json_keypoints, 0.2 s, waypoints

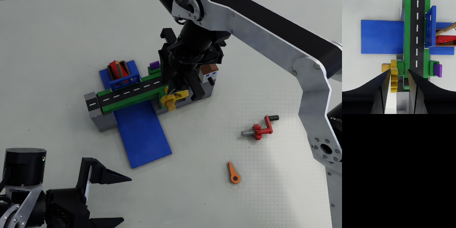R 408 -59 127, -2 35 -94, 98 17 4, 30. L 197 82 90, -2 -80 -60, 78 -39 49, 82. Camera 109 2 636, 41 -9 -91, -22 -98 0
{"right": {"points": [410.6, -101.1, 239.6, 384.0, -63.6, 126.0, 432.9, -55.3, 128.2]}, "left": {"points": [198.9, 177.5, 162.1, 236.4, 62.0, 114.8, 156.9, 101.2, 65.2]}}

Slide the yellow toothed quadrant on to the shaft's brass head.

{"right": {"points": [408.2, -102.4, 242.2, 379.1, -66.5, 128.7, 428.2, -58.5, 129.5]}, "left": {"points": [199.9, 177.1, 162.2, 237.3, 61.7, 113.8, 156.4, 102.2, 64.5]}}
